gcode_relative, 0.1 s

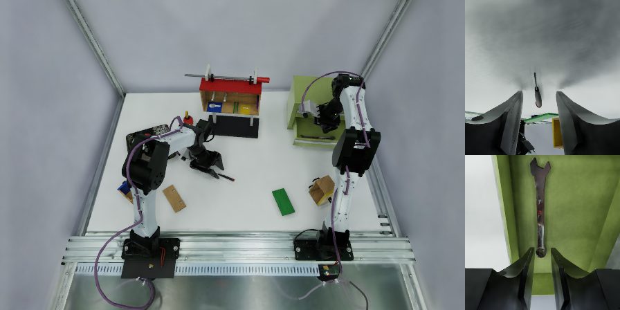R 457 -361 109, 5 25 -97, 100 -7 4, 22. L 306 79 15, -11 -28 -95, 90 -43 2, 41. Camera -174 2 951, 51 1 -86, 1 -100 -1

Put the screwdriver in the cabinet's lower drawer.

T1 G91 G1 X0.0 Y0.0 Z0.0 A0.0 B0.0 C0.0 S20.6
T2 G91 G1 X0.5 Y0.2 Z0.3 A0.0 B0.0 C0.0 S36.6
